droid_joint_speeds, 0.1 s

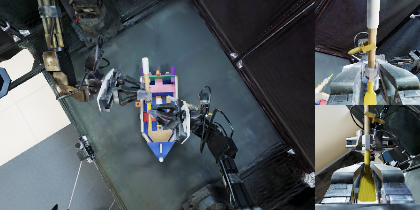R joints -25 10 35 124 86 -95, 4 -12 297, -57 75 33, 39 60 -70, 10. L joints -28 4 21 96 87 -161, 14 37 340, 83 -55 8, -43 -55 71, 16. Camera -4 -55 863, 5 8 -100, 85 -52 0

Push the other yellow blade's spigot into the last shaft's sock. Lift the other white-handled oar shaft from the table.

[-0.02, -0.02, 0.01, 0.01, -0.01, 0.02, 1.00, -0.04, 0.03, -0.04, -0.05, -0.02, 0.03, 0.30]
